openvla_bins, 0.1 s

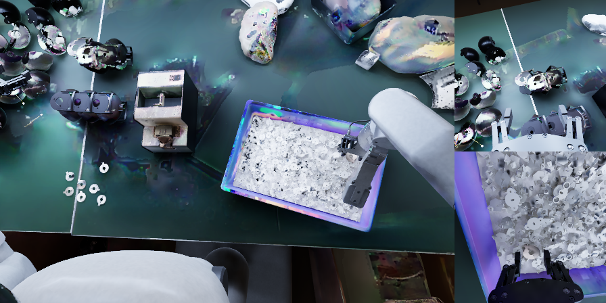R 311 6 774, 11 23 97, -95 -27 17, 35. L -499 -180 725, 32 -65 69, 95 25 -20, 71. Camera 845, -16 -22 -96

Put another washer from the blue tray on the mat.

129 128 130 128 128 128 127 128 128 128 128 128 128 255
